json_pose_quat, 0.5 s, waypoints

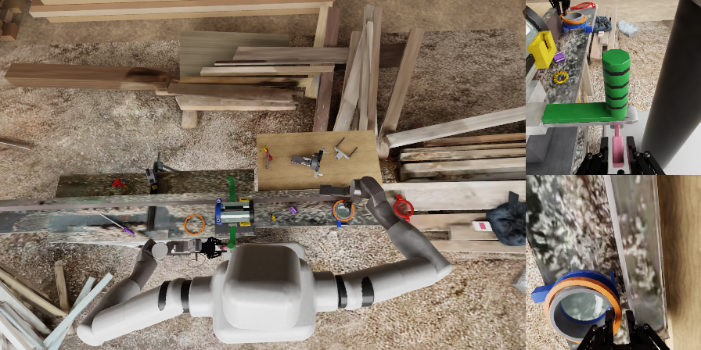R 351 -378 71, 6 -1 -100, 98 -20 6, 15. L 158 166 93, 0 -92 -40, -100 0 0, 21. Camera 55 -8 1349, 32 0 -95, -3 -100 -1
{"right": {"position": [0.351, -0.378, 0.071], "rotation": [0.025, 0.774, 0.633, 0.020], "gripper": 0.015}, "left": {"position": [0.158, 0.166, 0.093], "rotation": [0.388, 0.591, -0.591, 0.388], "gripper": 0.021}}

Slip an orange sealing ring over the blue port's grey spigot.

{"right": {"position": [0.349, -0.378, 0.069], "rotation": [0.024, 0.775, 0.631, 0.021], "gripper": 0.000}, "left": {"rotation": [0.389, 0.592, -0.589, 0.389]}}
